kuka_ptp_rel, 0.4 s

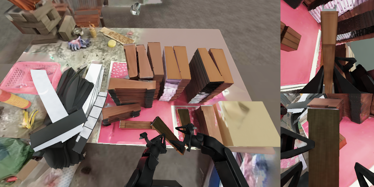R joints -39 9 18 -42 -41 50 43, 679 -48 144, 30 81 -50, 76 -52 -39, 94. L joints 26 -10 -36 74 87 22 -14, 672 20 148, 75 -52 -40, 10 -52 85, 16. Torso joints 40. Base. Camera 611 138 806, 43 2 -90, 3 -100 -1

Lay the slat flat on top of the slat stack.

R: PTP_REL {A1 0.00, A2 -0.91, A3 0.94, A4 2.35, A5 1.97, A6 0.05, A7 -2.61}
R: GRIP(90.7)
L: PTP_REL {A1 0.19, A2 0.00, A3 0.00, A4 -0.20, A5 0.00, A6 -0.04, A7 0.01}
L: GRIP(0.0)
